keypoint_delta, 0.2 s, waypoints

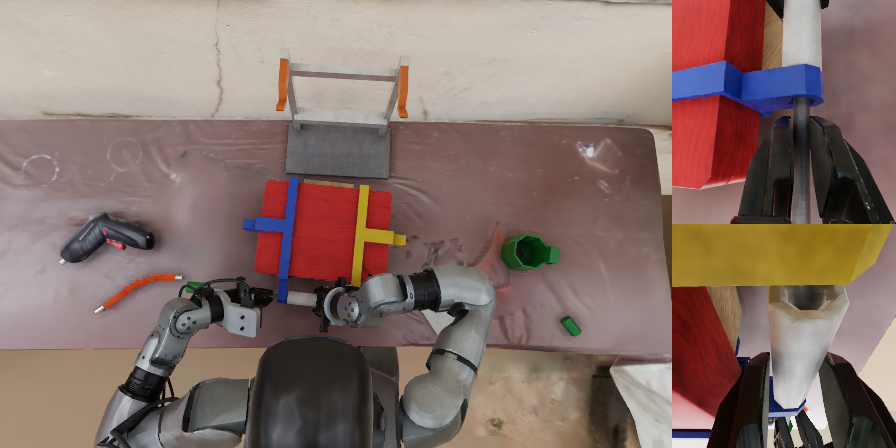R -25 778 -15, -47 88 7, -11 2 -99, 24. L -118 774 -8, 73 67 18, -10 36 -93, 10. Camera 860, 2 98 17, 100 -2 0

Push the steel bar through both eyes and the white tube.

R498498500496498478501498526 L500500500502496509500503491
